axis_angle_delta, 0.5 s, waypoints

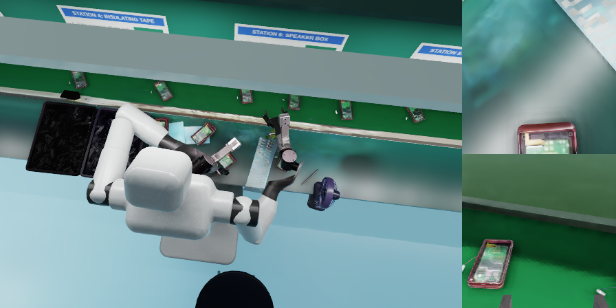R 472 -318 102, 92 28 -28, 29 -96 0, 71. L 211 -111 32, 25 -24 -94, -68 -74 1, 71. Camera -35 -198 1336, 23 4 -97, 14 -99 -1

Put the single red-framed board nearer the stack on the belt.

left position: 0.1 -0.1 -1.3; rotation: 0.54 -0.79 -0.28 0.4
